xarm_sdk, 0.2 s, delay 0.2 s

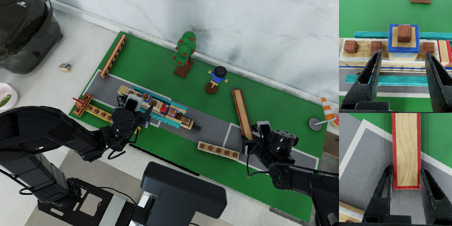R 392 -234 38, 53 23 -82, 43 -90 2, 32. L 349 180 138, 87 -3 -49, -5 -100 -3, 49. Camera 179 19 740, 27 10 -96, 35 -94 0
right.set_servo_cartesian([391.6, -234.0, 37.7, 178.6, -35.0, 26.2])
right.set_gripper_position(266)
left.set_servo_cartesian([349.4, 180.2, 137.8, -176.0, -60.6, -6.4])
left.set_gripper_position(409)

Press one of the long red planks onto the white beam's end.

right.set_servo_cartesian([390.4, -231.1, 51.1, 178.6, -35.0, 27.1])
right.set_gripper_position(0)
left.set_servo_cartesian([340.6, 181.6, 142.1, -175.5, -60.2, -6.8])
left.set_gripper_position(414)
